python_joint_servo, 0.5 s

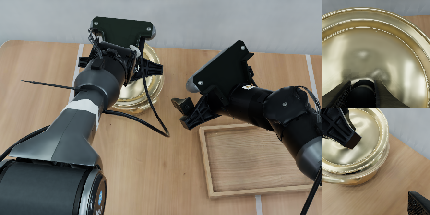R joints 11 79 -45 59 30 -79, 323 10 168, 53 57 -63, 73 -68 0, 84. L joints -5 93 -58 13 27 -12, 402 159 114, 54 7 -84, 2 -100 -7, 22. Camera -1 47 707, 46 4 -89, 8 -100 0
right.servo_j([0.190, 1.372, -0.777, 1.032, 0.531, -1.380])
right.gripper.move(0.084)
left.servo_j([-0.082, 1.626, -1.004, 0.221, 0.479, -0.214])
left.gripper.move(0.022)

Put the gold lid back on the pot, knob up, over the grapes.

right.gripper.move(0.085)
left.servo_j([-0.090, 1.639, -0.995, 0.223, 0.464, -0.221])
left.gripper.move(0.011)
